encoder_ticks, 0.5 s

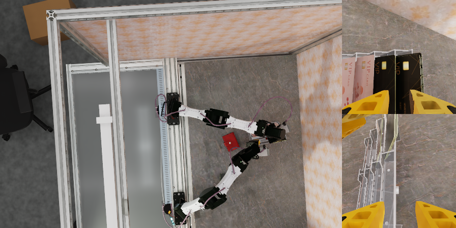R joints 41 131 102 -15 18 30, 488 54 99, 72 22 -66, 14 -98 -17, 32. L joints -13 135 120 -31 4 -36, 593 107 128, 63 -27 -73, 14 -89 44, 21. Camera -54 286 2000, 2 -1 -100, 100 -7 2
2514,3540,3214,1874,2253,2388,32,1896,3586,3416,1691,2097,1633,21

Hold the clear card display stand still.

2514,3543,3217,1879,2249,2388,13,1896,3604,3383,1747,2098,1640,21
